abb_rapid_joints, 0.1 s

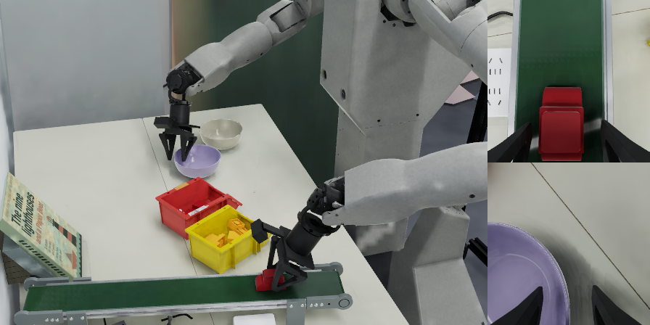R joints -7 -49 31 99 -22 -46 38, 497 -226 37, 21 49 -85, 78 -61 -16, 41. L joints -30 72 -5 -118 76 34 -20, 416 394 86, 49 -11 -86, -20 -98 1, 57. Camera 797 1475 1054, -24 -82 -52, -96 28 0
T_ROB_R: MoveAbsJ [-7.4,-49.3,30.7,99.2,-21.5,-45.9,38.4], vmax, fine, tool0;
T_ROB_R: g_MoveTo 41.0;
T_ROB_L: MoveAbsJ [-30.0,71.8,-5.1,-117.6,76.2,34.3,-20.3], vmax, fine, tool0;
T_ROB_L: g_MoveTo 57.0;

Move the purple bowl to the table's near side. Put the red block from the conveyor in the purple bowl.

T_ROB_R: MoveAbsJ [-7.4,-49.1,30.7,99.0,-21.6,-45.6,38.5], vmax, fine, tool0;
T_ROB_R: g_MoveTo 0.0;
T_ROB_L: MoveAbsJ [-29.2,72.1,-5.3,-117.6,76.1,34.3,-20.5], vmax, fine, tool0;
T_ROB_L: g_MoveTo 14.4;
